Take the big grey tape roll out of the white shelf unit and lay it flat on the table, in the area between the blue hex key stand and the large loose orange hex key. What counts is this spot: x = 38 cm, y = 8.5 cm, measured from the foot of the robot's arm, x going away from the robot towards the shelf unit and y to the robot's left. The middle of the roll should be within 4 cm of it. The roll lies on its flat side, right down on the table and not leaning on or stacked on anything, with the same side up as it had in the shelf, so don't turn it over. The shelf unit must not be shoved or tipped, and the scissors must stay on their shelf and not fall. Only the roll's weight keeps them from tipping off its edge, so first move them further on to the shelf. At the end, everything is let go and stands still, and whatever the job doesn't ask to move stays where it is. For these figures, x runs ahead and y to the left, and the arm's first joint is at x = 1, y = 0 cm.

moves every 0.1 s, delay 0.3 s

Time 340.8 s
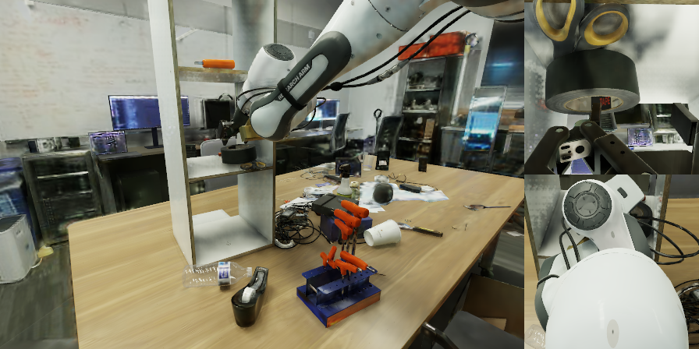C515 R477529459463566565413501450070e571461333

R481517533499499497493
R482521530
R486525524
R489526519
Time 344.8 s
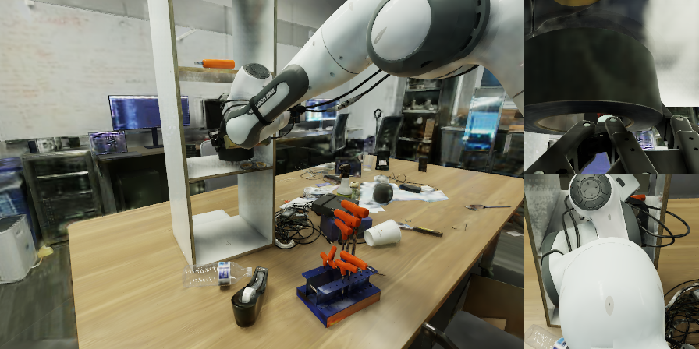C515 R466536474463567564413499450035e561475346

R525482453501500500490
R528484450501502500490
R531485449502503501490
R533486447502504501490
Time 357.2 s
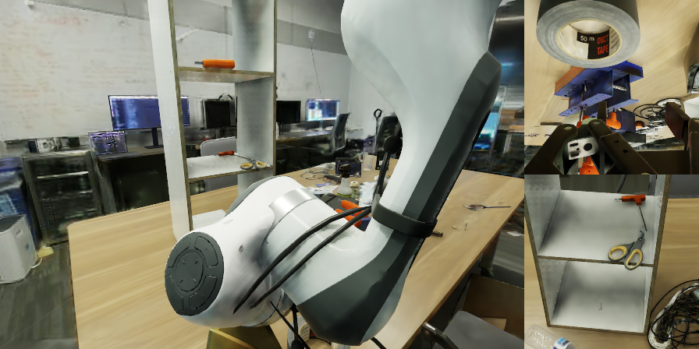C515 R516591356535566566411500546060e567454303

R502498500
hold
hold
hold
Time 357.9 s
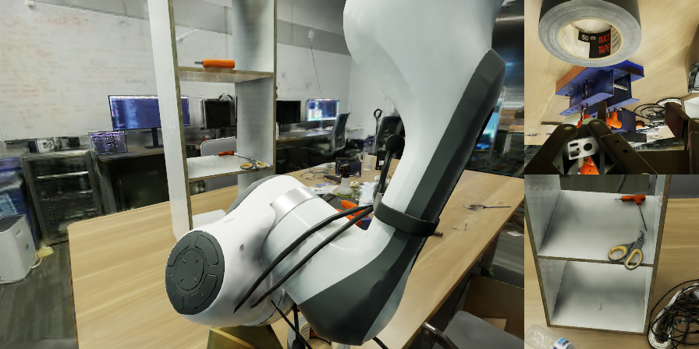C515 R517591356535566566411500547060e568454303

done
